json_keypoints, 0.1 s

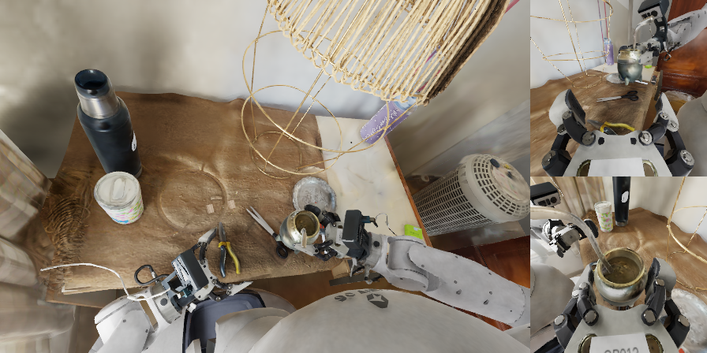R 285 -71 162, 46 86 -22, 88 -47 0, 90. L 244 74 136, 45 -87 20, -89 -46 0, 126. Camera 149 197 701, 41 -32 -85, -14 -95 29
{"right": {"points": [229.9, -174.3, 188.6, 236.9, -45.3, 161.7, 333.6, -97.2, 162.1]}, "left": {"points": [190.0, 178.4, 111.9, 179.1, 40.5, 135.8, 308.7, 107.3, 135.6]}}

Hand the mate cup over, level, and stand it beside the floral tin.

{"right": {"points": [224.6, -158.2, 190.6, 247.9, -38.1, 165.6, 308.9, -69.6, 165.7]}, "left": {"points": [191.7, 170.0, 111.5, 174.9, 32.8, 136.5, 307.5, 94.5, 136.5]}}
